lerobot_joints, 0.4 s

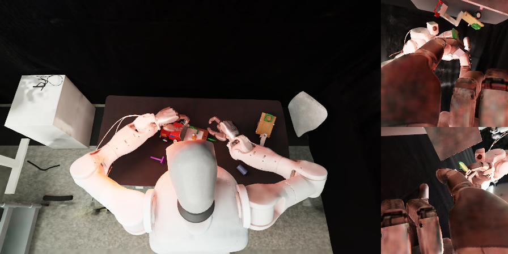R joints 53 -63 6 114 -91 -42 -11, 425 -105 199, 38 76 -52, -92 28 -26, 23, tips -51 -77 196, -48 -108 196, -28 -77 96, -8 -81 89, 9 -89 81. L joints 79 -56 0 99 -91 -11 25, 422 24 234, -7 -72 -69, 78 -47 41, 10, tips -47 84 190, -48 102 191, -29 79 95, -10 81 92, 9 88 82. Camera -14 21 1248, 38 -2 -92, -5 -100 0
{"right_j1.pos": 53.0, "right_j2.pos": -63.1, "right_j3.pos": 6.4, "right_j4.pos": 113.7, "right_j5.pos": -91.2, "right_j6.pos": -42.1, "right_j7.pos": -11.0, "right_grip.pos": 25, "right_thumb_x.pos": -50.9, "right_thumb_y.pos": -76.9, "right_thumb_z.pos": 196.0, "right_index_x.pos": -48.3, "right_index_y.pos": -107.8, "right_index_z.pos": 196.4, "right_middle_x.pos": -28.1, "right_middle_y.pos": -76.7, "right_middle_z.pos": 96.4, "right_ring_x.pos": -8.0, "right_ring_y.pos": -81.2, "right_ring_z.pos": 89.5, "right_little_x.pos": 9.4, "right_little_y.pos": -88.5, "right_little_z.pos": 80.7, "left_j1.pos": 78.9, "left_j2.pos": -56.1, "left_j3.pos": -0.5, "left_j4.pos": 98.5, "left_j5.pos": -90.8, "left_j6.pos": -11.0, "left_j7.pos": 25.3, "left_grip.pos": 10, "left_thumb_x.pos": -47.0, "left_thumb_y.pos": 84.0, "left_thumb_z.pos": 190.5, "left_index_x.pos": -47.7, "left_index_y.pos": 102.5, "left_index_z.pos": 191.4, "left_middle_x.pos": -28.7, "left_middle_y.pos": 78.6, "left_middle_z.pos": 95.2, "left_ring_x.pos": -9.8, "left_ring_y.pos": 80.9, "left_ring_z.pos": 91.7, "left_little_x.pos": 8.6, "left_little_y.pos": 87.6, "left_little_z.pos": 81.6}

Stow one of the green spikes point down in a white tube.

{"right_j1.pos": 48.5, "right_j2.pos": -63.7, "right_j3.pos": 2.0, "right_j4.pos": 109.1, "right_j5.pos": -88.2, "right_j6.pos": -37.9, "right_j7.pos": -13.6, "right_grip.pos": 27, "right_thumb_x.pos": -50.5, "right_thumb_y.pos": -77.6, "right_thumb_z.pos": 195.7, "right_index_x.pos": -48.0, "right_index_y.pos": -107.2, "right_index_z.pos": 196.2, "right_middle_x.pos": -28.1, "right_middle_y.pos": -76.7, "right_middle_z.pos": 96.4, "right_ring_x.pos": -8.0, "right_ring_y.pos": -81.2, "right_ring_z.pos": 89.5, "right_little_x.pos": 9.4, "right_little_y.pos": -88.5, "right_little_z.pos": 80.7, "left_j1.pos": 88.5, "left_j2.pos": -65.3, "left_j3.pos": -5.9, "left_j4.pos": 110.1, "left_j5.pos": -119.5, "left_j6.pos": -5.6, "left_j7.pos": 36.6, "left_grip.pos": 0, "left_thumb_x.pos": -47.1, "left_thumb_y.pos": 83.8, "left_thumb_z.pos": 190.6, "left_index_x.pos": -47.7, "left_index_y.pos": 102.5, "left_index_z.pos": 191.4, "left_middle_x.pos": -28.7, "left_middle_y.pos": 78.6, "left_middle_z.pos": 95.2, "left_ring_x.pos": -9.8, "left_ring_y.pos": 80.9, "left_ring_z.pos": 91.7, "left_little_x.pos": 8.6, "left_little_y.pos": 87.6, "left_little_z.pos": 81.6}
